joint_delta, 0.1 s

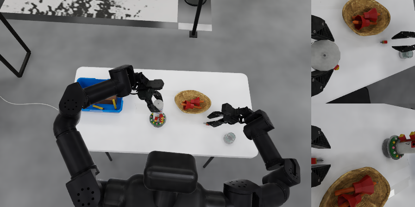R joints -31 -56 39 -82 -15 10 68, 482 -263 93, 8 60 -80, 99 -13 1, 33. L joints -105 36 -116 -87 52 20 -55, 483 49 229, -9 -48 -87, -98 19 0, 56. Camera -26 35 1298, 44 3 -90, 9 -100 1

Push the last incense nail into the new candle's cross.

R483516506568517449529501 L516488507534471460463487
